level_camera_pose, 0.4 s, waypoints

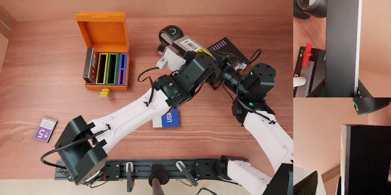R 199 549 322, -62 15 77, -29 87 -40, 58. L 148 543 326, 29 47 83, 33 -87 38, 26. Camera 787, -2 95 31, 100 2 0
R550637330438515577471587460058 L537636332529547583533413538026

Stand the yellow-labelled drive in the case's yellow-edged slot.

R551638328439516577471587459058 L536635332527546585531413537000
